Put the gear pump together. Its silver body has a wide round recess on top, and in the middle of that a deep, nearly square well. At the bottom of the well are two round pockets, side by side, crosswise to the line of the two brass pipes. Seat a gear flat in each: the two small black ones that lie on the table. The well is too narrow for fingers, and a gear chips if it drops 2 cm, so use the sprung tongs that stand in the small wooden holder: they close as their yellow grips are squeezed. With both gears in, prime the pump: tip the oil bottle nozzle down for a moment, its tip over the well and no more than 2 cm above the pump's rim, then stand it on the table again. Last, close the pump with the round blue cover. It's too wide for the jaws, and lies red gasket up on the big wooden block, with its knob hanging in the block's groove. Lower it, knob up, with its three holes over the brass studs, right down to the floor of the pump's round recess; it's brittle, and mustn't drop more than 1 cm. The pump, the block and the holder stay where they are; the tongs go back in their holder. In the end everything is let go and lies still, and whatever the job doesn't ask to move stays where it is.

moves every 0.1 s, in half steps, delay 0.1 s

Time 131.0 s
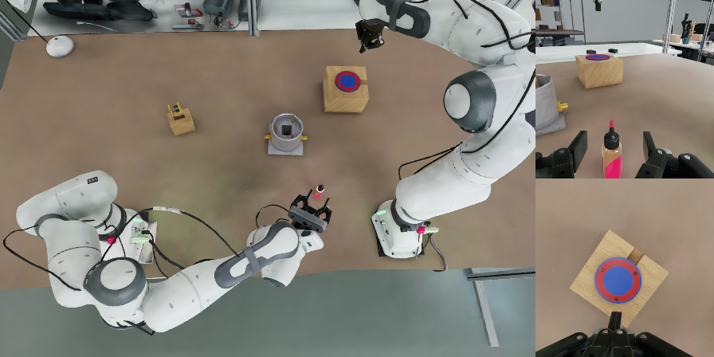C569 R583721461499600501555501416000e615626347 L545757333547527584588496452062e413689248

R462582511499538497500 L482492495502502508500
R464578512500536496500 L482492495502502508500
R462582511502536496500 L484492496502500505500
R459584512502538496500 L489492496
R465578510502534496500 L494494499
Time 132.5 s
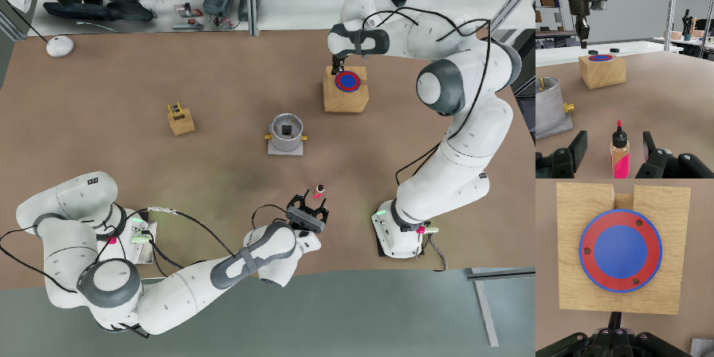C569 R565753463498600499504499400000e607635363 L542756332546528584588500452062e411687247

R491520516502510496500 L504502500
R494520515502508496500 L504502500
R496516516502506496500 L504502500
R497512514 L504502500
R499508513 L504502500
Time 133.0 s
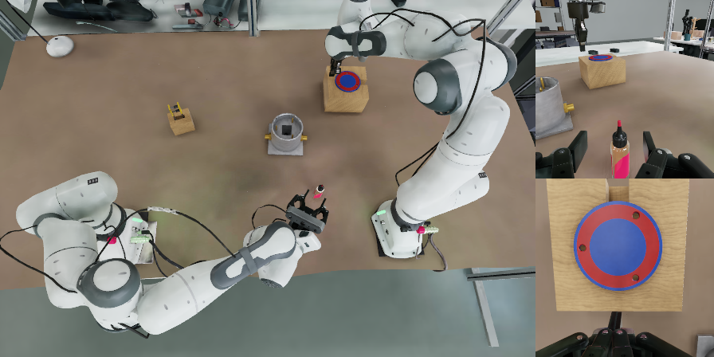C569 R564756464498600499500499400000e606636364 L542756332546528584588500452062e411687247

R500506512 L504502500
R500504512 L504502500
R500504512 L504502500
R501506510 L504502502
R501506507
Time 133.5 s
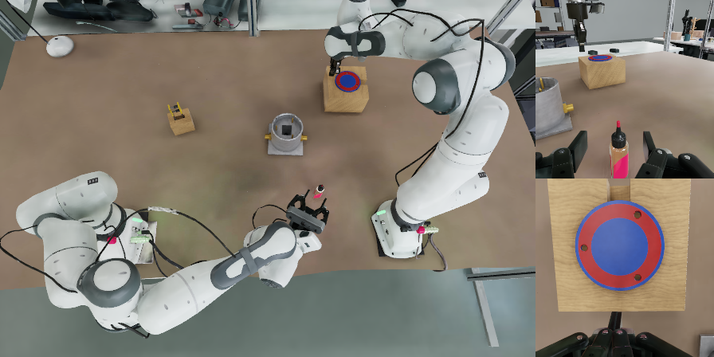C569 R563756465499600500499500400000e606637365 L542755332546528584588500452062e411687247

R502504505
hold
hold
hold
hold
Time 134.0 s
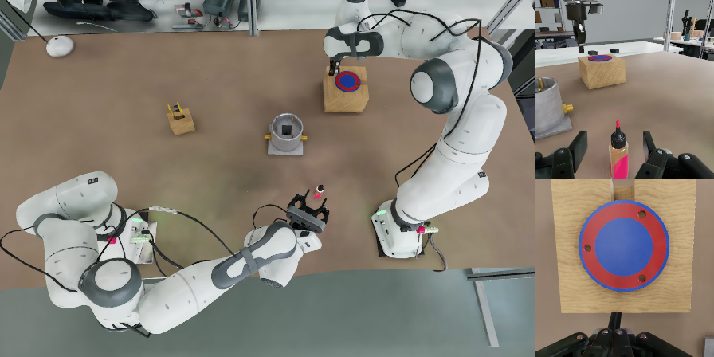C569 R564757466500600500499500400000e605638365 L542756332547528584587500452062e411687247

hold
R500498496
R500498496
R500498496
R500498496
R500498496
R500498496
R500498496
R502498496
R502498496
R500498496
R500498496
R503504495
R504510493
R504512493
R505518491
R505522491
R504522493
R505524496
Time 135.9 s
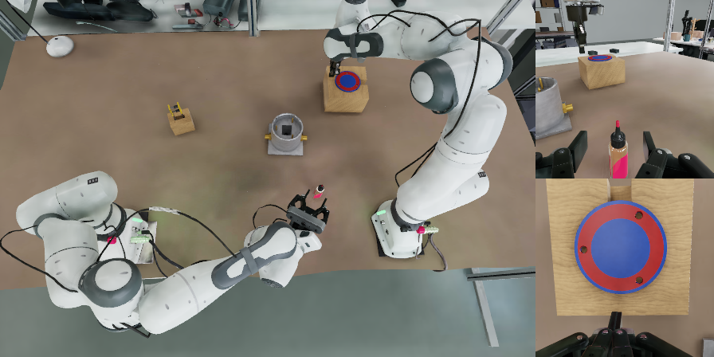C569 R564758464500600499499499400000e605638365 L542756332547528584588500452062e411687247

R505526496
R504524497
R505526498
R504528500
R504530502
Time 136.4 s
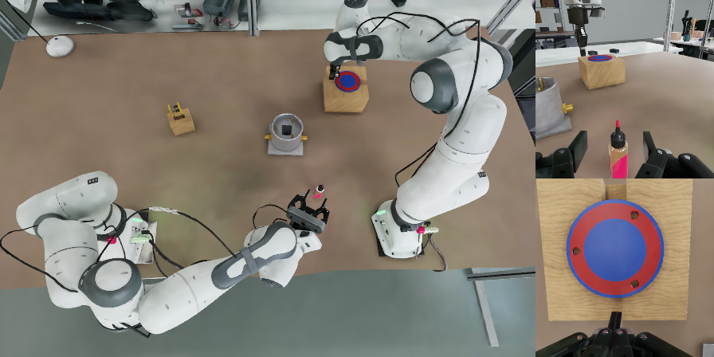C569 R564761463500600499499499400000e605638366 L542756332547528584588500452062e411687247

R503530504
R503532506
R503532506
R503532506
R503532506
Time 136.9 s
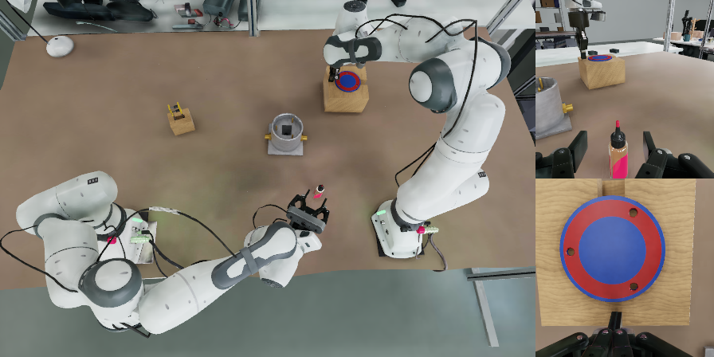C569 R564764463500600499499499400000e605638366 L542756332547528584588500452062e411687247

R503526506
R503520506
R500500500
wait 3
R510500499
R522500498
R531500497
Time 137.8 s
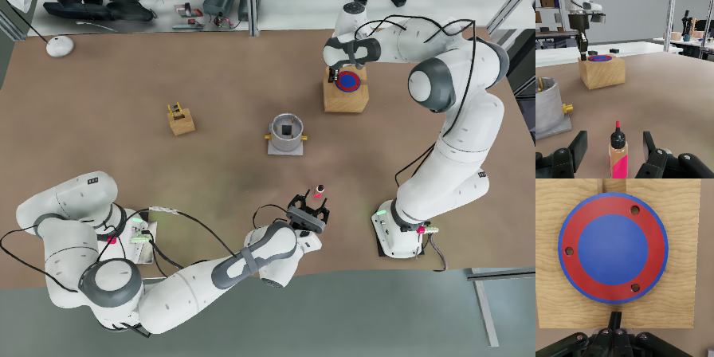C569 R564765463500600500499500400000e605639367 L542756332547528584588500452062e411687247

R540500494
R543496492
R546500491
R547500489
R547504489
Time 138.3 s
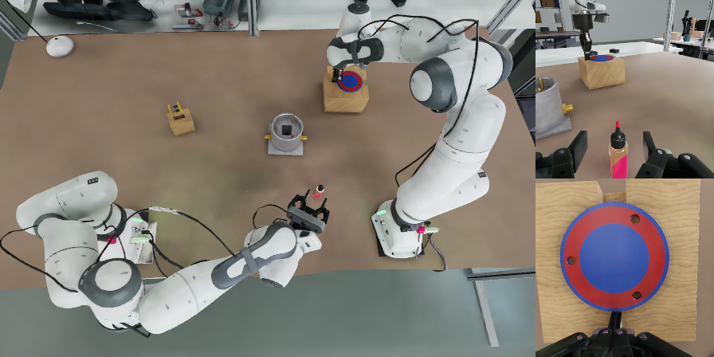C569 R570765464500600501497501400000e606638366 L542756332547528584588500452062e411687247

R547500489
R547502489
R548506488
R548510488
R545510488
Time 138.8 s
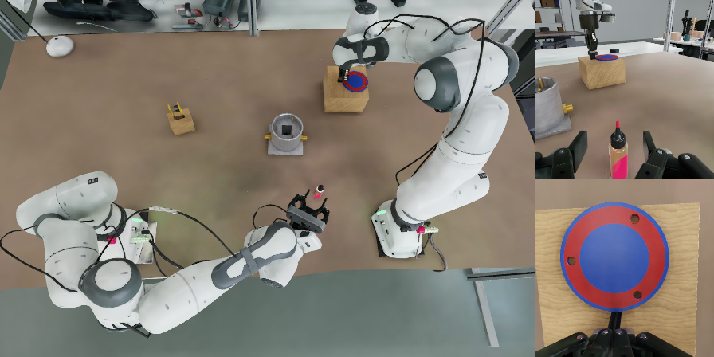C569 R576765464501600501497501400000e608637365 L542756332547528584588500452062e411687247

R543510487
R541510488
R539512487
R537516486496496503500
R537520486496496503500
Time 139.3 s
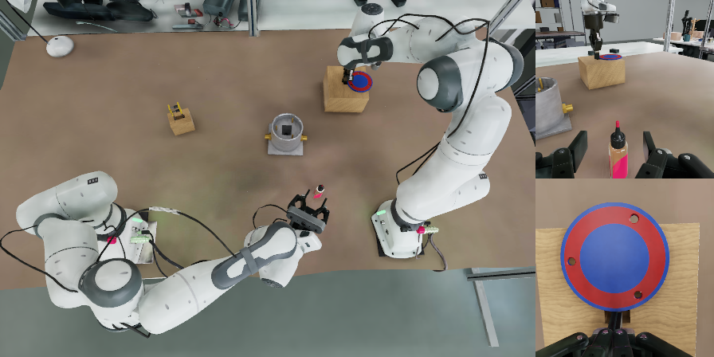C569 R580765464501600501498501400000e609636365 L542756332547528584588500452062e411687247

R535522487
R524518490
R511514492
R505514491
R505514491
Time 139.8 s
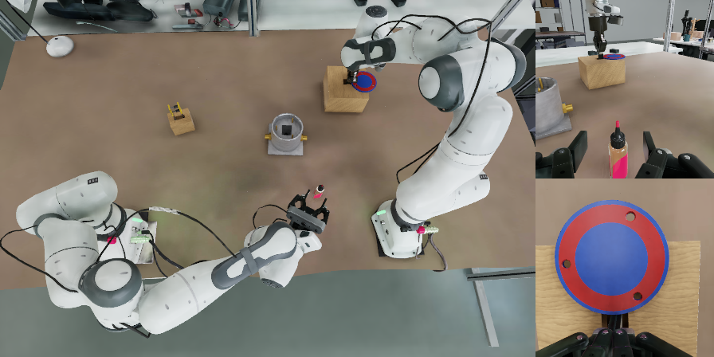C569 R584767463501600501498501400000e610636365 L542756332547528584588500452062e411687247

R500500500500500500500
hold
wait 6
R497482501
R493464501
R494446499491508509500
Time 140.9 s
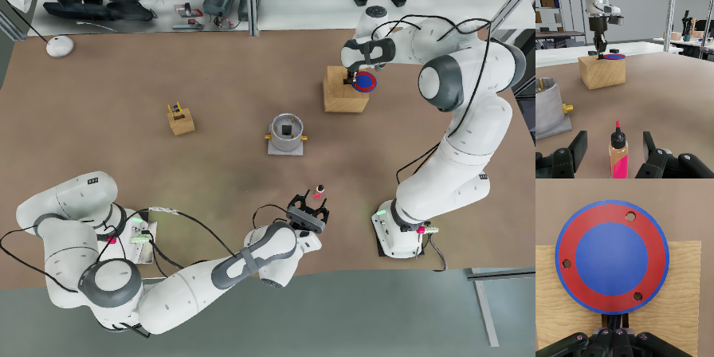C569 R584766463501600502498502400000e611636365 L542756332547528584588500452062e411687247

R497430496482514515500
R506430497473522524500
R515436502467526530500
R527456506465526533540
R532474508464526537540
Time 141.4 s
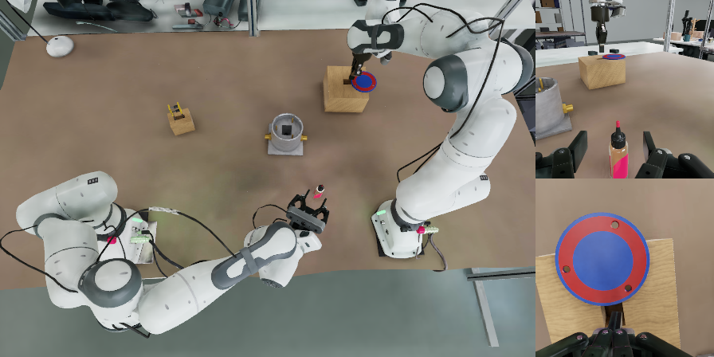C569 R587756462490599489484487402000e614635364 L542756332547528584588500452062e411687247

R533492511464524537540
R531502515464524540533
R531506519464524540521
R529504523466524541509
R529498523466524541500
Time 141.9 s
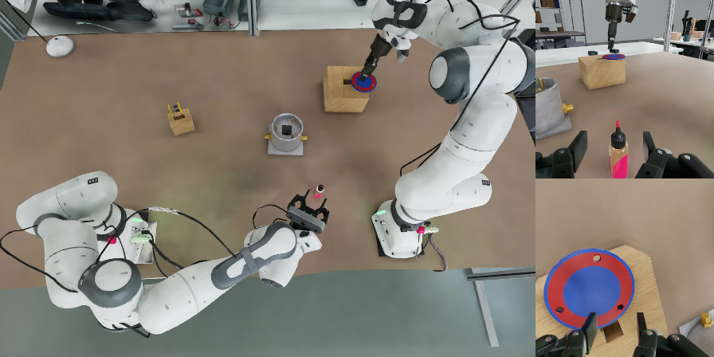C569 R596755460469591471470462412045e621640371 L542756332547528584588500452062e411687247

R528494524466524541500
R528492524468526542500
R529490525468526542500
R531490526468528542500
R531488526466528541500
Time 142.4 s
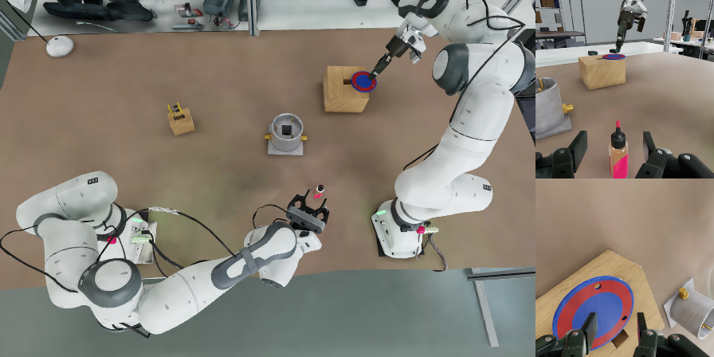C569 R605755460446575461466439429045e630649380 L542756332547528584588500452062e411687247

R532488529466530541500
R532486529467530539500
R534486530469530540500
R536484529469530540500
R535484528469530540500
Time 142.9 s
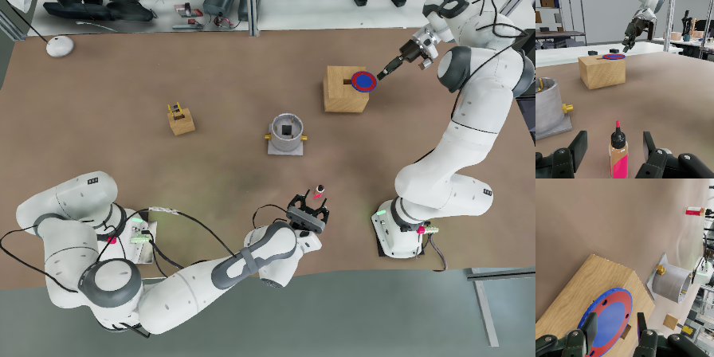C569 R614756461426554460468419451045e641661387 L542756332547528584588500452062e411687247

R535486528468530542500
R527494529468530542500
R523500529470530543500
R514508528471530541500
R508512527472530542500
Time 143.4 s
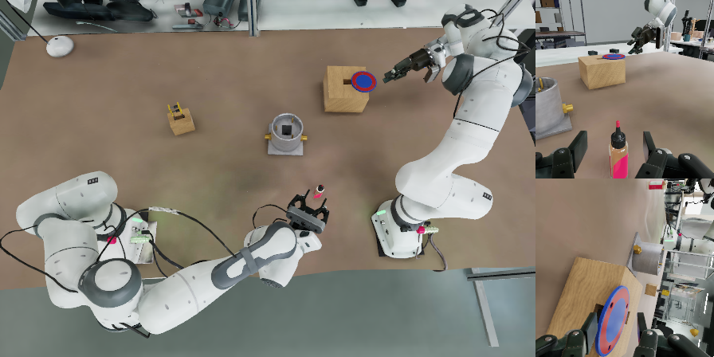C569 R620758462411530466477406477045e651674390 L542756332547528584588500452062e411687247

R502516526472530542500
R500516525472532542500
R483510523476528539500
R471502519482524533500
R472488517490516526500
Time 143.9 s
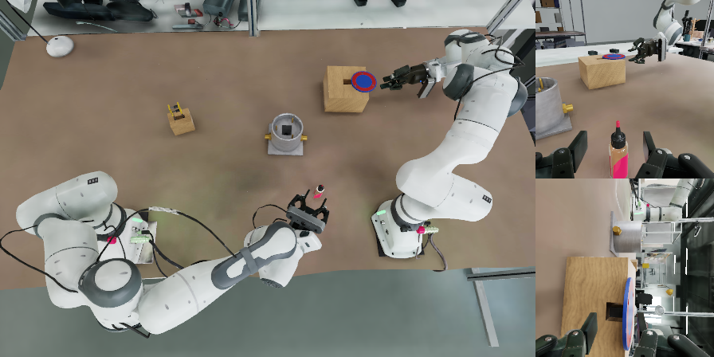C569 R619767462403509479492400498045e657684391 L542756332547528584588500452062e411687247

R467476514496512520500
R466468516499510513500
R469466515500508512500
R470470513502508508500
R476472514502508508500
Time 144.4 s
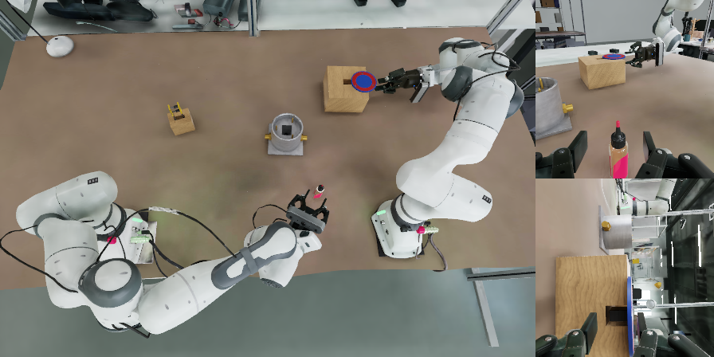C569 R614767462402503480497400502045e657687392 L542756332547528584588500452062e411687247

R476472514503510506500
R476472514505510507500
R476472514505510507500
R474472513505510507500
R479472513505510507500
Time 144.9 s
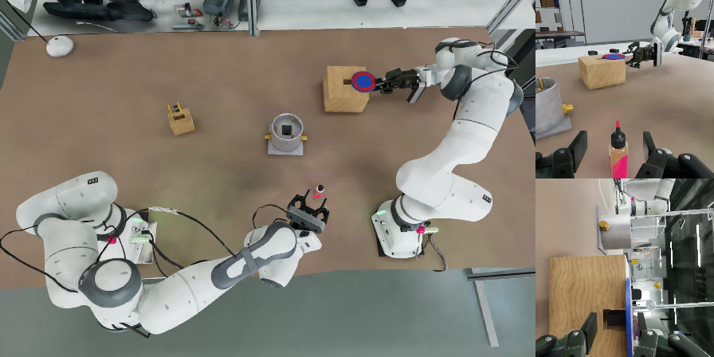C569 R611767461402502480497400503045e656686392 L542756332547528584588500452062e411687247

R485474515505510507500
R490474515506510506500
R493474517506510506500
R493474517508510507500
R493474517508510507500
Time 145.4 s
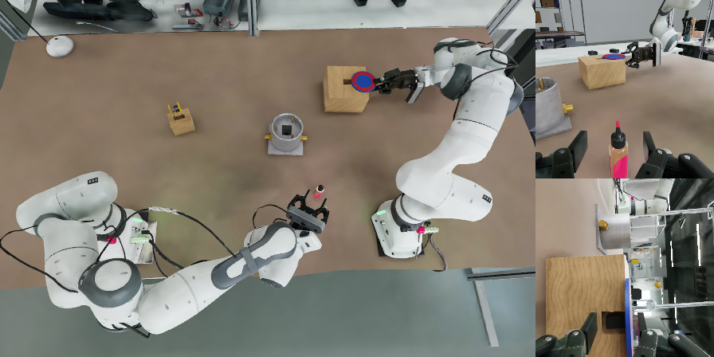C569 R609767462402502481497400503045e655684392 L542756332547528584588500452062e411687247

R496478511506508506500
R497484505504504505500
R501490503
R504496502
hold
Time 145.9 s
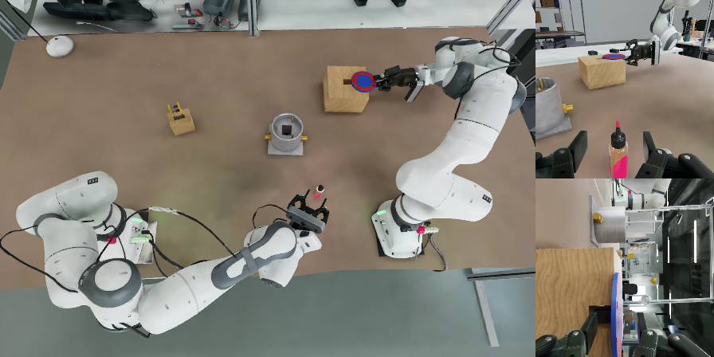C569 R609763463401500483500400501045e655682391 L542756332547528584588500452062e411687247

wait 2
R499504502
R497504501
R499504502
R499504502
R500504500
R500504500
R500504500
R500504500
hold
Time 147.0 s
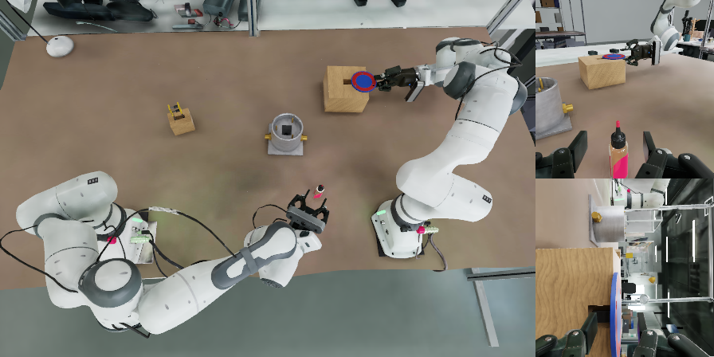C569 R609764463401500484500400501045e656682391 L542756332547528584588500452062e411687247

hold
hold
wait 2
R501500503501500498460
R501500503501500498460
R501500503500500500460
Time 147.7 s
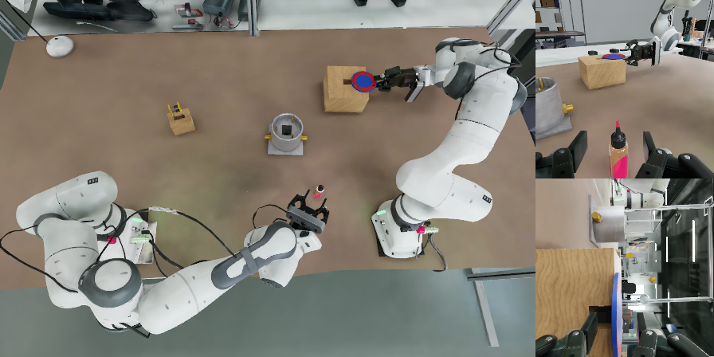C569 R609764463401500484500400501030e656683391 L542756332547528584588500452062e411687247

R501500503500500500470
R501500503500500500485
R500502500500500500494
R500502500500500500494
R500502500500500500494
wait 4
R504482500504500500494
R509462500509500500494
R513434501523502504494
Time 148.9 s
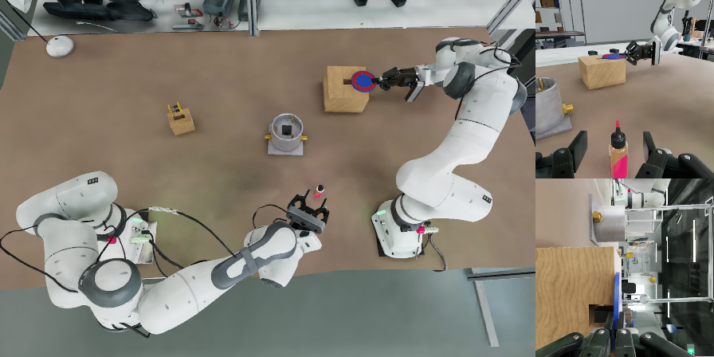C569 R609763464401500484500400499006e656682391 L542756332547528584588500452062e411687247

R515410497538502505494
R510396490548502508494
R505390482552504508494
R489400471551504510494
R472414459551504510494
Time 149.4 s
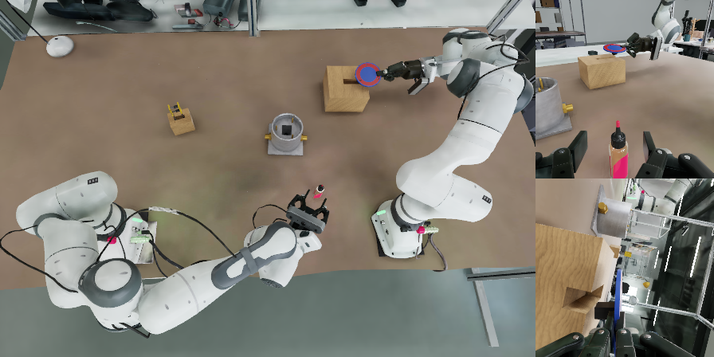C569 R611752465401502484503405470006e655675389 L542756332547528584588500452062e411687247

R454434447551504510494
R441452442551506510494
R435460439550508509494
R434464438551508507494
R435462436551508507494
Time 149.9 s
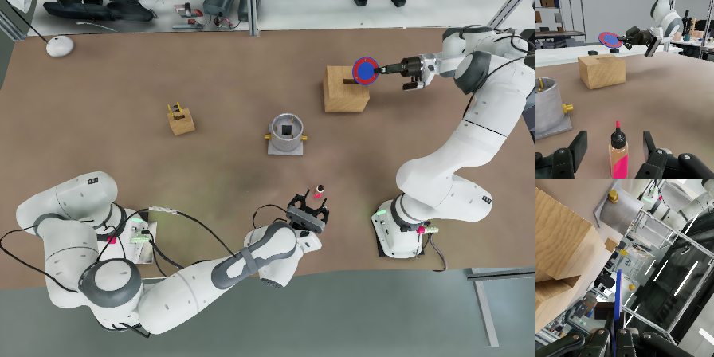C569 R602745460401501485509421439006e653664384 L542756332547528584588500452062e411687247

R436460437552508506494
R436460437550508505494
R437462436551506503494
R437462436551506503494
R437464436553506504494
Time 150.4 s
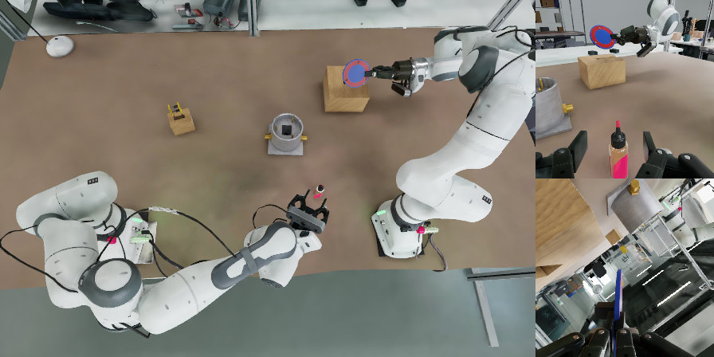C569 R591741453401500487511447416006e649655380 L542756332547528584588500452062e411687247

R439464437553508504494
R439466437553508504494
R438468434551506503494
R438470434552506501494
R438474434552506501494 L494490519495506509486
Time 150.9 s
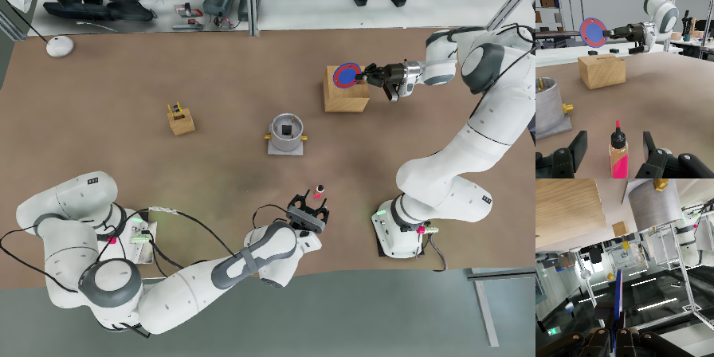C569 R580737446401499489511480403006e645648375 L542756332547528584588500452062e411686248

R437476436552506501494 L488480539489512517486
R440480435550506500494 L480464562481518526487
R440484435551506499494 L472452580476520530500
R457488446538506498494 L475458566481516526500
R457490446537506495494 L472460562478518527500
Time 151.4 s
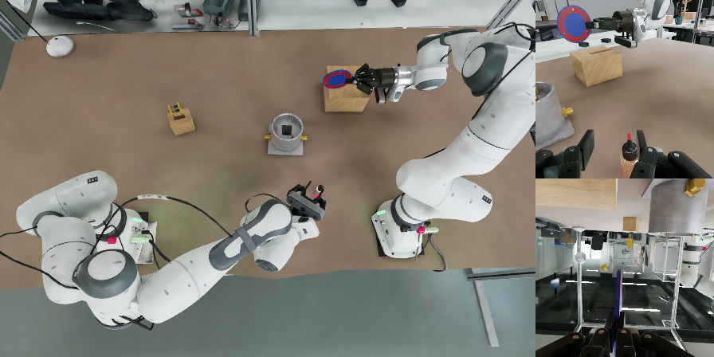C569 R569735440400498491508513401006e641643371 L540751343550540577582506444048e413676254

R455490445540504497494 L473460558478520531500
R464492450532504495494 L479470539484518525500
R457492446536504497494 L476470544480520528500
R453494444540504497494 L477466546477522529500
R462494449532504495494 L483472534482520524500
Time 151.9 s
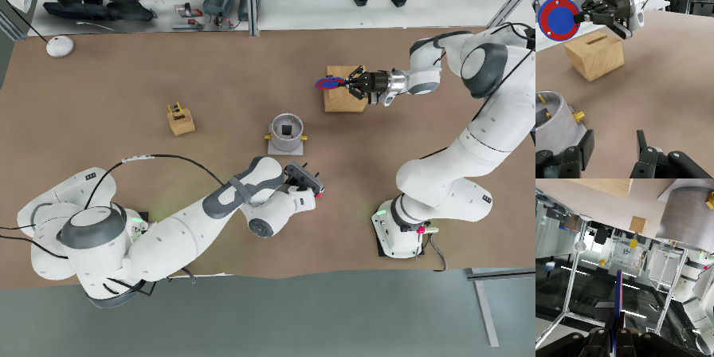C569 R562734435400498493506536407006e638640369 L535745354548557567575512435048e413656271

R458494447534504496494 L483462543479522525500
R455494445539504496494 L484452550478524527500
R464494450532504495494 L486458538483520523500
R459496445537504495494 L485446549481518522500
R456496444541504495494 L483438555480520523500
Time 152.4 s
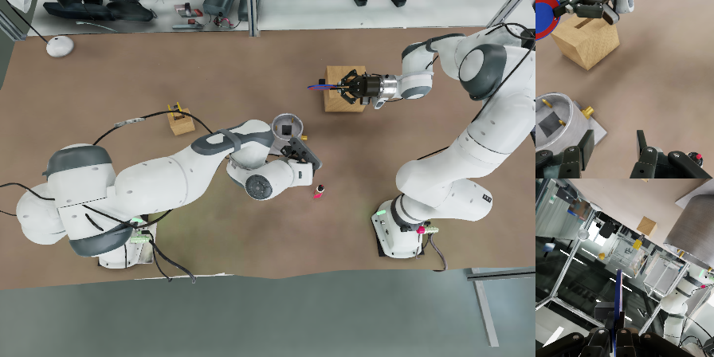C569 R555734431400497494503556417006e635638367 L531741364545572553564515425048e409640295

R465496448532504495494 L489452540484516521500
R462496445535504494494 L490448551483518523500
R459496443540504494494 L490444559484518525500
R466496449533504493494 L497454546487516520500e488494534
R462498445538502494494 L500448555486516522500e497500526
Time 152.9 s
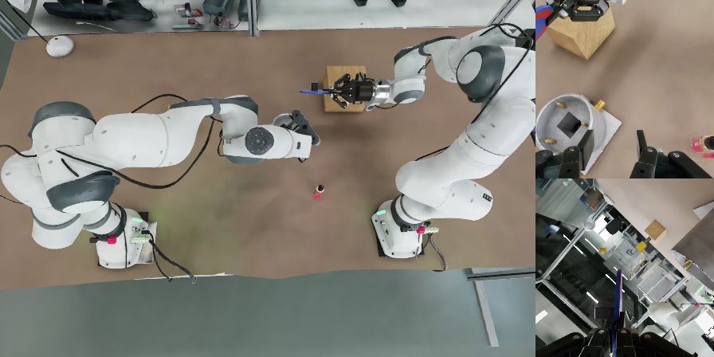C569 R547734426400497496500574433006e632637366 L526735375538585537553513416048e402634311

R459500443542504494494 L497446560484518525500
R468500450533504493494 L503452548488516521500
R464502446536502493494 L504444559486518522500
R461502442541502493494 L500442566484518525500e533524523
R469500449533502493494 L505452553487516520500e538526510
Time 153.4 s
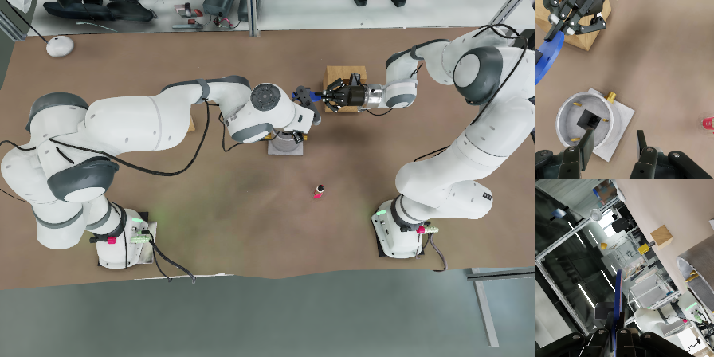C569 R540735422400497497499588452006e629635365 L521728384528593524541511410048e402634316

R465502444536502493494 L509450567487516523500
R463502443541504493494 L510454572487518527500
R471502450535504494494 L517464560490516522500
R472502448533502493494 L519464570490514522500
R475502450532502492494 L515468568491514520500e579572535
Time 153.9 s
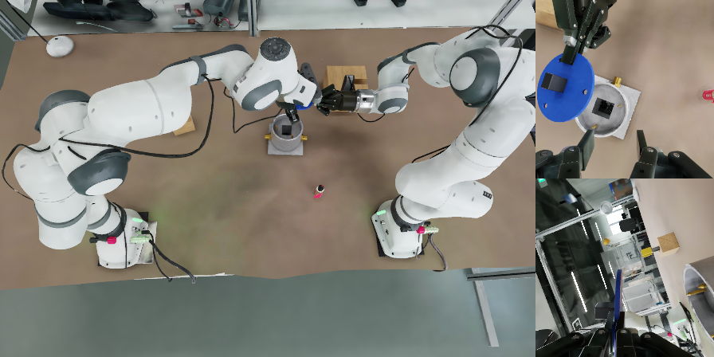C569 R532736417400496498497596473006e626635364 L517721393517598511530505405048e406638320

R478502453532502492494 L514470562491514520500e580578537
R481502455527502492494 L515472559495512518500
R483502456523502492494 L517474553498510517500
R488502459520502493494 L514478544498508515500
R490500460518502492494 L511480543499506513500
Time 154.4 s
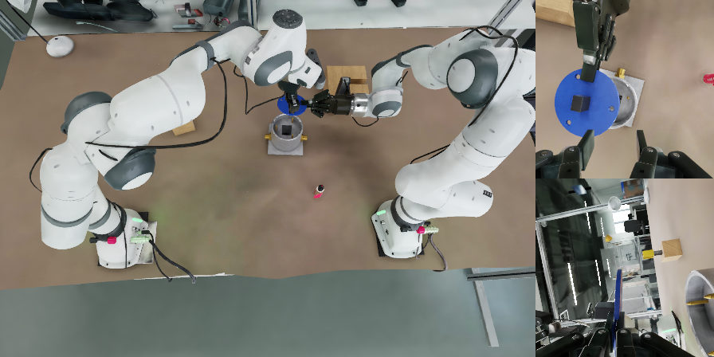C569 R527736414400496499496599488006e624634364 L516717400507600502523500403048e414646326

R494500462516500491494 L510482540500506512500
R494500462514500492494 L509482537499506511500
R495500463514500492494 L508482534500506509500
R495500463514502492494 L507482533498504508500e536568547
R499500465511500492494 L507486529499502506500
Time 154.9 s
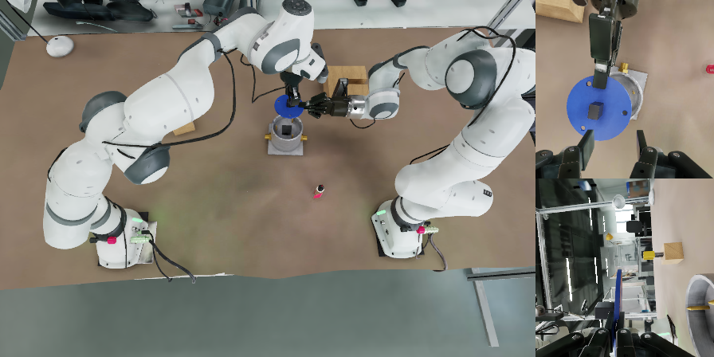C569 R525737413400496499496600496006e623634364 L516715403503600499519498402048e419652331

R501500464508500493494 L506488526503502506500
R504498468505500491494 L506492522506500506500
R506498469505500491494 L505492516504500505500
R507498472504500493494 L501490514504500505500
R508498470504500493494 L499490518504498505500
